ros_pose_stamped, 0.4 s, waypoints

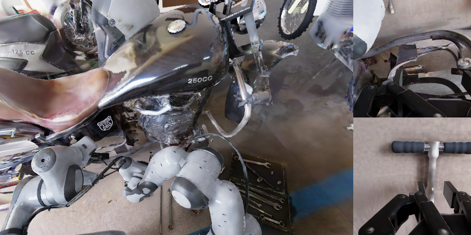R 324 178 39, 0 -1 -100, -15 99 -1, 35. L 353 313 404, 48 0 -88, -1 100 0, 89. Camera -48 -56 1146, 64 -2 -76, -5 -100 -1
right_pose: {position: {x: 0.3241, y: 0.1780, z: 0.0391}, orientation: {x: 0.075, y: -0.997, z: 0.004, w: 0.001}}
right_gripper: {position: 0.0353}
left_pose: {position: {x: 0.3529, y: 0.3132, z: 0.4035}, orientation: {x: -0.004, y: 0.968, z: 0.000, w: 0.250}}
left_gripper: {position: 0.0888}

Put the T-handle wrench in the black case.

right_pose: {position: {x: 0.3214, y: 0.1752, z: 0.0081}, orientation: {x: 0.074, y: -0.997, z: 0.000, w: -0.001}}
